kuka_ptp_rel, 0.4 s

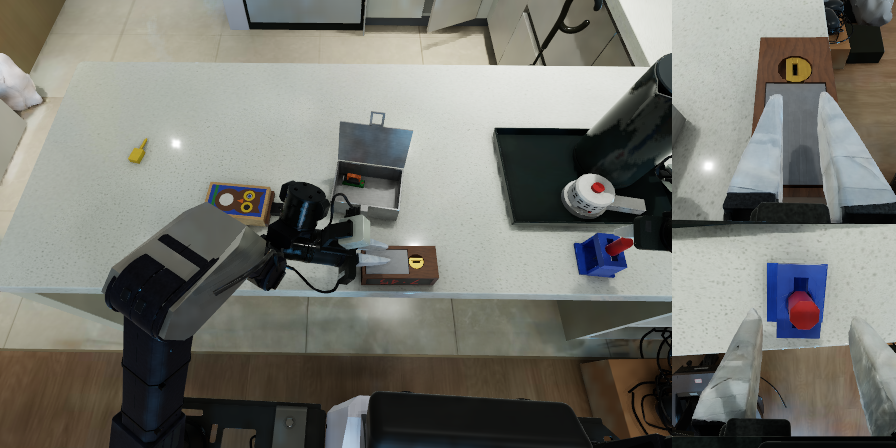R joints -17 102 -72 38 4 -13, 344 -409 128, 34 -2 -94, -3 -100 1, 46. L joints -29 122 -47 -43 -52 33, 307 6 83, 3 -94 -34, -100 -3 -1, 17. Camera 72 74 691, 43 2 -90, 4 -100 0

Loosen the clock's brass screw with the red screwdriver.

R: PTP_REL {A1 -0.64, A2 0.28, A3 0.14, A4 -0.34, A5 0.11, A6 0.29}
R: GRIP(44.9)
L: GRIP(16.3)
